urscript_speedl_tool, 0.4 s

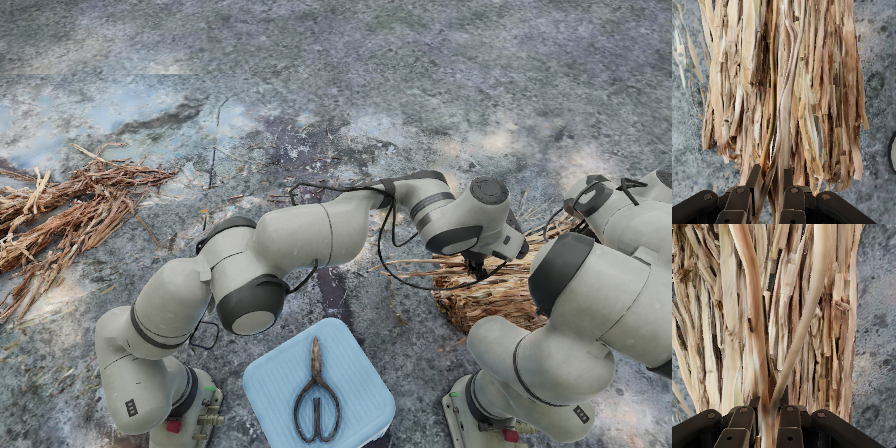R 607 979 487, -11 99 -3, 14 -1 -99, 16. L 325 932 456, 18 98 2, 16 0 -99, 21. Camera 1161, -2 84 54, 100 2 0

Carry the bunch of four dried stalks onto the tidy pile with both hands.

speedl(in_tool([0.077, 0.035, 0.067, 0.00, -0.01, 0.00]), a=5) # right
rq_move(255) # right
speedl(in_tool([0.057, 0.034, 0.084, 0.02, -0.03, -0.02]), a=5) # left
rq_move(255) # left
